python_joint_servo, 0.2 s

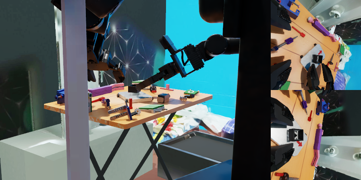R joints 8 -24 41 -112 -17 25 -16, 375 12 54, 74 44 -51, 51 -86 0, 52. L joints 15 52 -13 -125 26 38 -21, 363 179 87, 45 -54 -71, -77 -64 0, 82. Camera -696 858 311, 78 -60 -20, -61 -79 0
right.servo_j([0.141, -0.416, 0.714, -1.950, -0.293, 0.430, -0.284])
right.gripper.move(0.052)
left.servo_j([0.254, 0.909, -0.228, -2.175, 0.457, 0.671, -0.363])
left.gripper.move(0.082)

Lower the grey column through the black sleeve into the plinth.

right.servo_j([0.156, -0.519, 0.692, -2.068, -0.325, 0.492, -0.230])
right.gripper.move(0.045)
